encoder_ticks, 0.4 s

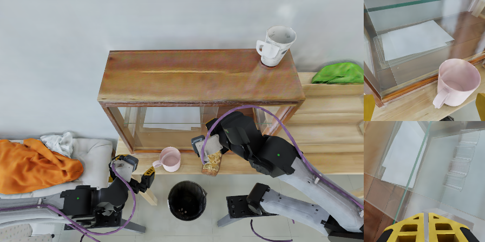R joints 47 50 58 -45 13 -81, 211 -135 281, 70 43 -57, 48 31 82, 0. L joints -86 37 20 -17 -51 -28, 144 111 168, 82 -46 -35, -49 -87 0, 92. Camera -107 -43 889, 49 -1 -87, -6 -100 -3
2587,2615,2713,1538,2195,1122,0,1071,2473,2280,1858,1464,1735,92

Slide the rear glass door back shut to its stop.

2553,2630,2720,1563,2169,1100,0,1071,2473,2280,1858,1464,1735,93
